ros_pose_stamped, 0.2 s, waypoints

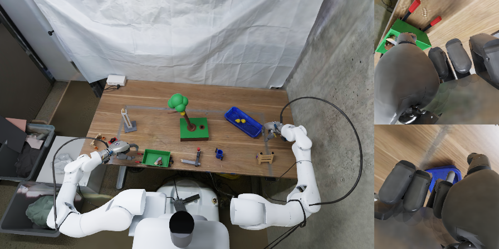R 522 -459 129, -20 -1 -98, -98 1 20, 36, tips -31 -144 235, -29 -190 237, -7 -141 131, 15 -145 126, 32 -145 125. L 354 348 94, 3 -45 -89, 98 -16 11, 37, tips -49 139 238, -49 184 239, -17 134 146, 1 139 144, 16 149 121. Camera -128 5 1299, 51 3 -86, 8 -100 2
right_pose: {position: {x: 0.5221, y: -0.4591, z: 0.1289}, orientation: {x: 0.699, y: -0.708, z: -0.068, w: 0.077}}
right_gripper: {position: 0.0360}
right_thumb: {thumb_x: -0.0311, thumb_y: -0.1439, thumb_z: 0.2353}
right_index: {index_x: -0.0289, index_y: -0.1895, index_z: 0.2369}
right_middle: {middle_x: -0.0068, middle_y: -0.1410, middle_z: 0.1314}
right_ring: {ring_x: 0.0152, ring_y: -0.1450, ring_z: 0.1262}
right_little: {little_x: 0.0316, little_y: -0.1445, little_z: 0.1249}
left_pose: {position: {x: 0.3537, y: 0.3485, z: 0.0935}, orientation: {x: 0.749, y: 0.622, z: -0.134, w: 0.187}}
left_gripper: {position: 0.0366}
left_thumb: {thumb_x: -0.0494, thumb_y: 0.1385, thumb_z: 0.2382}
left_index: {index_x: -0.0491, index_y: 0.1839, index_z: 0.2386}
left_middle: {middle_x: -0.0175, middle_y: 0.1344, middle_z: 0.1459}
left_ring: {ring_x: 0.0013, ring_y: 0.1387, ring_z: 0.1436}
left_little: {little_x: 0.0163, little_y: 0.1492, little_z: 0.1211}

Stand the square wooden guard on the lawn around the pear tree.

right_pose: {position: {x: 0.4910, y: -0.4836, z: 0.1296}, orientation: {x: 0.722, y: -0.680, z: -0.055, w: 0.120}}
right_gripper: {position: 0.0347}
right_thumb: {thumb_x: -0.0314, thumb_y: -0.1433, thumb_z: 0.2354}
right_index: {index_x: -0.0287, index_y: -0.1888, index_z: 0.2367}
left_pose: {position: {x: 0.3550, y: 0.3891, z: 0.0935}, orientation: {x: 0.714, y: 0.658, z: -0.109, w: 0.211}}
left_gripper: {position: 0.0352}
left_index: {index_x: -0.0490, index_y: 0.1835, index_z: 0.2385}
